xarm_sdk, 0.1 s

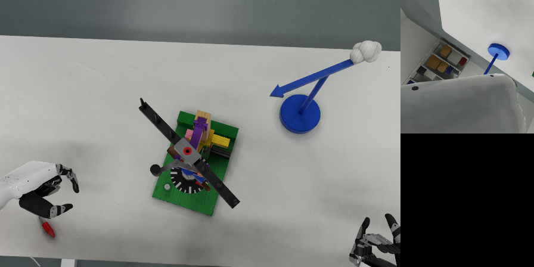R 285 -295 225, 88 -11 -45, -17 83 -53, 26, tips -42 130 184, -42 176 195, -48 131 147, -67 136 137, -87 143 129. L 302 271 120, -25 -70 -67, 97 -19 -16, 25, tips 18 111 196, 17 172 199, 28 130 154, 49 134 148, 71 139 144. Camera 195 9 956, 30 2 -96, 6 -100 0
right.set_servo_cartesian([284.9, -294.9, 225.0, -130.4, 45.4, -128.2])
right.set_gripper_position(237)
right.move_thumb(-41.9, 129.9, 183.5)
right.move_index(-42.2, 176.2, 195.4)
right.move_middle(-47.6, 131.2, 147.2)
right.move_ring(-67.4, 135.6, 137.1)
right.move_little(-87.3, 143.1, 129.5)
left.set_servo_cartesian([301.6, 270.5, 120.3, -166.4, 46.7, 89.1])
left.set_gripper_position(214)
left.move_thumb(17.7, 111.3, 195.7)
left.move_index(16.5, 171.7, 199.4)
left.move_middle(27.6, 129.6, 154.0)
left.move_ring(49.1, 133.6, 148.4)
left.move_little(70.7, 138.8, 144.4)

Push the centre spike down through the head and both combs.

right.set_servo_cartesian([284.9, -294.8, 225.1, -130.5, 45.4, -128.2])
right.set_gripper_position(297)
right.move_thumb(-41.9, 130.7, 183.2)
right.move_index(-42.3, 175.4, 195.3)
left.set_servo_cartesian([294.9, 288.2, 100.2, -172.7, 39.9, 77.2])
left.set_gripper_position(275)
left.move_thumb(17.7, 111.5, 195.7)
left.move_index(16.5, 171.6, 199.4)
left.move_middle(27.6, 129.6, 153.9)
